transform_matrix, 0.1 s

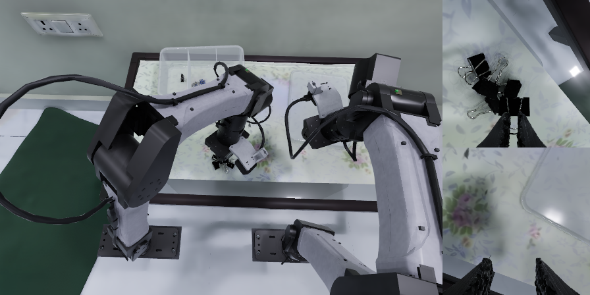R 256 -225 162, 32 11 -94, 34 -94 0, 34. L 222 -7 69, -23 18 -96, -71 64 29, 9. Camera 6 -13 662, 38 1 -93, 3 -100 0
right matrix: 0.885 0.337 0.322 0.256 0.317 -0.941 0.115 -0.225 0.342 0.001 -0.940 0.162; gripper: 0.034
left matrix: -0.663 -0.713 -0.227 0.222 -0.749 0.639 0.178 -0.007 0.018 0.288 -0.957 0.069; gripper: 0.009

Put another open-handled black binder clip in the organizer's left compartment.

right matrix: 0.884 0.338 0.322 0.256 0.317 -0.941 0.115 -0.225 0.342 0.000 -0.940 0.162
left matrix: -0.662 -0.712 -0.234 0.219 -0.749 0.634 0.192 -0.004 0.012 0.303 -0.953 0.075; gripper: 0.003
